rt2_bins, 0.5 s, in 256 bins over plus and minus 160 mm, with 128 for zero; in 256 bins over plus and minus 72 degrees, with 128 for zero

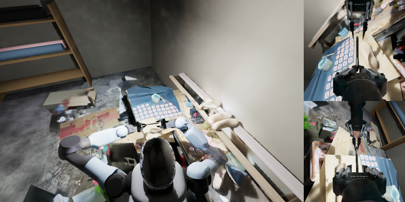R 501 -30 194, 43 63 -64, 79 9 61, 34. L 518 71 160, 53 -62 -58, -79 -10 -61, 10. Camera -120 16 1200, 68 -2 -74, -5 -100 -3

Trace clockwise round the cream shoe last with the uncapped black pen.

0 141 147 110 129 128 129 173 128 128 128 128 128 128 255
